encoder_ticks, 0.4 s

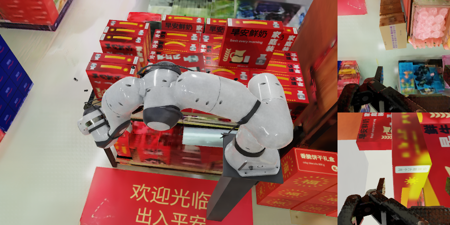R joints 5 71 -12 -74 -42 69 57, 438 -514 217, -77 -64 1, -1 0 -100, 88. L joints 1 -63 9 -162 6 126 3, 345 325 565, 45 1 -89, 0 100 2, 88. Camera 247 197 1136, 7 -56 -83, -99 -13 0
2100,2855,1917,1204,1568,2831,2692,88,2056,1330,2154,210,2122,3478,2078,88

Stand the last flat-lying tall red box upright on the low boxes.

2085,2812,1913,1118,1559,2879,2714,87,2056,1330,2154,210,2122,3478,2078,88
